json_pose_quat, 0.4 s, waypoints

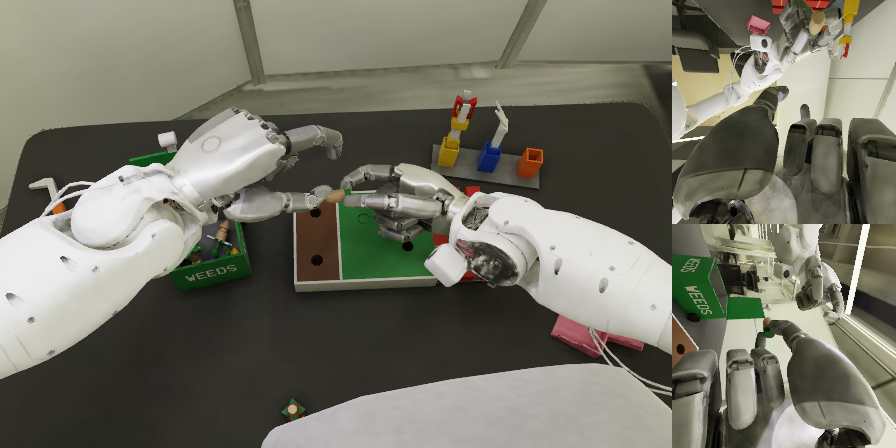R 511 43 179, -13 99 9, -74 -16 65, 13, tips -46 -80 194, -43 -99 194, -28 -73 100, -8 -77 94, 10 -85 84. L 487 69 279, 20 -80 -57, 74 -26 62, 30, tips -50 73 195, -48 111 193, -28 77 99, -7 79 94, 11 86 83. Camera 174 71 766, 45 -2 -89, -4 -100 0
{"right": {"position": [0.511, 0.043, 0.179], "rotation": [0.265, -0.320, 0.593, 0.690], "gripper": 0.013, "thumb": [-0.046, -0.080, 0.194], "index": [-0.043, -0.099, 0.194], "middle": [-0.028, -0.073, 0.100], "ring": [-0.008, -0.077, 0.094], "little": [0.010, -0.085, 0.084]}, "left": {"position": [0.487, 0.069, 0.279], "rotation": [0.450, 0.787, 0.407, -0.106], "gripper": 0.030, "thumb": [-0.050, 0.073, 0.195], "index": [-0.048, 0.111, 0.193], "middle": [-0.028, 0.077, 0.099], "ring": [-0.007, 0.079, 0.094], "little": [0.011, 0.086, 0.083]}}

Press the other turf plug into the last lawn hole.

{"right": {"position": [0.587, -0.002, 0.169], "rotation": [0.188, -0.504, 0.706, 0.461], "gripper": 0.000}, "left": {"position": [0.486, 0.069, 0.279], "rotation": [0.447, 0.787, 0.411, -0.110], "gripper": 0.033, "thumb": [-0.050, 0.074, 0.194], "index": [-0.048, 0.110, 0.192]}}
